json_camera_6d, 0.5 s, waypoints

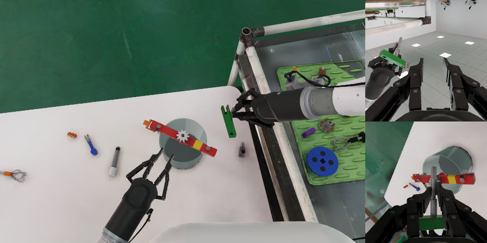R 146 -24 808, -53 6 85, 53 80 28, 9. L -45 92 804, 50 -80 33, -86 -48 16, 29. Camera 1037, 0 -40 -92
{"right": {"position": [0.146, -0.024, 0.808], "rotation": [0.658, -0.600, 0.454, 0.534, 0.798, 0.281], "gripper": 0.009}, "left": {"position": [-0.045, 0.092, 0.804], "rotation": [-0.032, 0.369, 0.929, -0.864, -0.478, 0.160], "gripper": 0.029}}

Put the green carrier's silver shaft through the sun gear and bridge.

{"right": {"position": [0.050, 0.021, 0.840], "rotation": [0.683, -0.094, 0.725, 0.066, 0.996, 0.067], "gripper": 0.000}, "left": {"position": [-0.045, 0.092, 0.803], "rotation": [-0.032, 0.369, 0.929, -0.864, -0.477, 0.160], "gripper": 0.028}}
